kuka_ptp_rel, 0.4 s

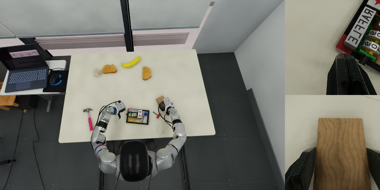R joints -49 -48 64 48 68 6 20, 392 -220 19, 71 30 -64, 38 -92 -1, 64. L joints -50 35 -36 28 -12 26 -56, 349 83 57, 25 -62 -74, -93 -37 0, 0. Camera 68 -35 1104, 35 -2 -94, -7 -100 0

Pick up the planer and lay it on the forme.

R: PTP_REL {A1 -0.60, A2 -7.35, A3 -0.59, A4 -13.95, A5 1.23, A6 5.35, A7 -3.67}
R: GRIP(51.6)
L: PTP_REL {A1 8.06, A2 5.33, A3 5.42, A4 -10.77, A5 -3.17, A6 6.25, A7 6.29}
L: GRIP(36.1)
